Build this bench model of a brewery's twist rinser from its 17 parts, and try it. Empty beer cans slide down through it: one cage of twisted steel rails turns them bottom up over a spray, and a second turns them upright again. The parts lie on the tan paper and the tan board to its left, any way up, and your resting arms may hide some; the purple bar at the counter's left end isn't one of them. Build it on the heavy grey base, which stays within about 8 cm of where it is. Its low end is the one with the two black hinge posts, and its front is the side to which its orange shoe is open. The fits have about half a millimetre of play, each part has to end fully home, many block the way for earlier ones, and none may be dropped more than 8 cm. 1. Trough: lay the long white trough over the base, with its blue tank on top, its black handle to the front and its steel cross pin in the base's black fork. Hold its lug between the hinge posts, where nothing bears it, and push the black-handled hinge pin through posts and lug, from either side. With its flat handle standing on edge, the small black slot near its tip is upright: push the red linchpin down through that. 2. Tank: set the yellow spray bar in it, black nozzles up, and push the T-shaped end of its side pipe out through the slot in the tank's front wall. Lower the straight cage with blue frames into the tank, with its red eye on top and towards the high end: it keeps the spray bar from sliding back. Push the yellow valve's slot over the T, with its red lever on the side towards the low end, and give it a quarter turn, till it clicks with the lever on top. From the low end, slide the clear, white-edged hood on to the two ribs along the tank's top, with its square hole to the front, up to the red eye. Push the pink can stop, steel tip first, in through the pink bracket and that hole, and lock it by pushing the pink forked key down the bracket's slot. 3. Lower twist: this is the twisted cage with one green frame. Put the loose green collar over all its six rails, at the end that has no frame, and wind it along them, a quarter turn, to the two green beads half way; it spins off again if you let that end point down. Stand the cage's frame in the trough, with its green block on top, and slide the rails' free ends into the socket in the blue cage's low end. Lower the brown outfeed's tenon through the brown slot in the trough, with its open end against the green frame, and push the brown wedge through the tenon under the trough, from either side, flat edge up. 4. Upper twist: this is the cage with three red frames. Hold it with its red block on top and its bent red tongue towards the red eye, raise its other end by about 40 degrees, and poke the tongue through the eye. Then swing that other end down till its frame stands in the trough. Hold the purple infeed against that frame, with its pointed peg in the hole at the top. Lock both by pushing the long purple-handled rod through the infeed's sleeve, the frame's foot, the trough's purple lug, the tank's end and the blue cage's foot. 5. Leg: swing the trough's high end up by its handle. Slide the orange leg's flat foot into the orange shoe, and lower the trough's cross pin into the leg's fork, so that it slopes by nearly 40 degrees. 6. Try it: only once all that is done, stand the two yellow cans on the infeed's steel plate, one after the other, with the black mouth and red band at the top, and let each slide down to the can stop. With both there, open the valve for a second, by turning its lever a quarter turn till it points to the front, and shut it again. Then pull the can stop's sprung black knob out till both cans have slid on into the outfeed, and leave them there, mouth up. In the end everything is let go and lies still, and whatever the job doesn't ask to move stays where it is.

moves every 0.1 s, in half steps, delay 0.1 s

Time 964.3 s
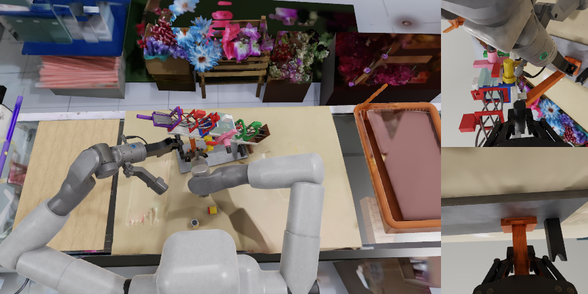C566 R471768368480571567404498473019e553681314 L464716351566561544439578486016e365704268

L494506499
L496506498
R500498502500500498490 L496506498500500498490
Re500510502 L496506499
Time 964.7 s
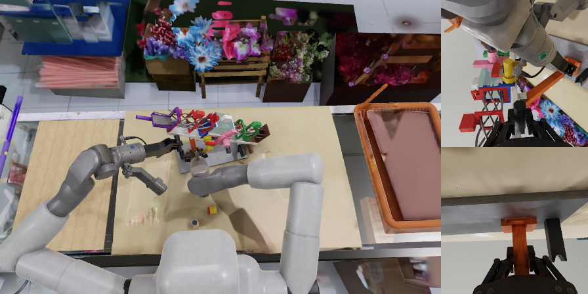C566 R471768368480571567404499473019e553681314 L463717351567559544440579486016e365704267

Re502510502 L498504500
hold
hold
hold
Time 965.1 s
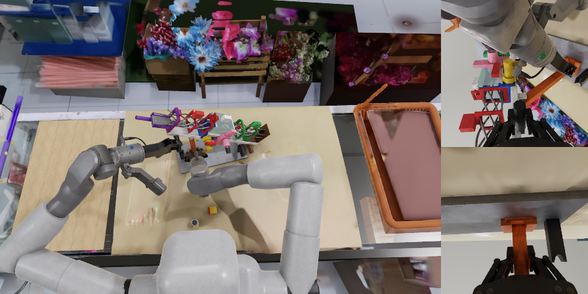C566 R471768368481571567404499473019e553682314 L463717351568559544440579486016e364704266

R500498502500500500514
R500498502500500500510
R500500500500500500507
R497504494
R497504494
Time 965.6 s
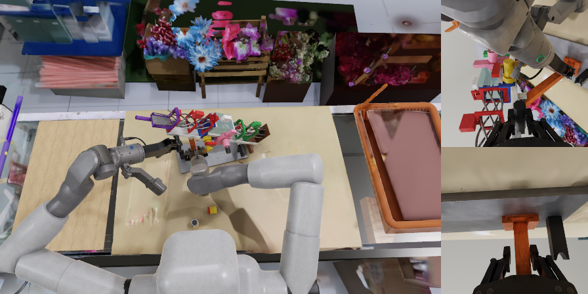C566 R471768369481571568404499474028e554681314 L463717351568559544440579486016e364704266

R497504494
R505474464
R512444435
R513424427
R515424427
R508456455
